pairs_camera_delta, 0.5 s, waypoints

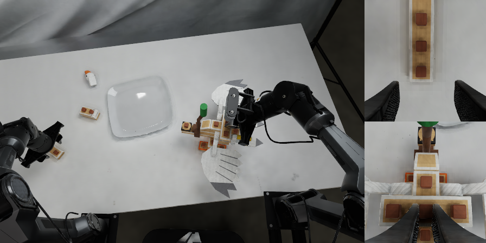R 141 4 716, -44 27 85, 19 -90 38, 13. L -446 91 826, -13 30 95, 52 -79 32, 52. Camera 840, -6 -40 -92

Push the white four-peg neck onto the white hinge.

R: position x=+0 y=-1 z=+0 rotation rx=+1.5 ry=-0.7 rz=+0.6 grip=-13 | L: position x=-13 y=+2 z=+0 rotation rx=+1.7 ry=-1.6 rz=+1.6
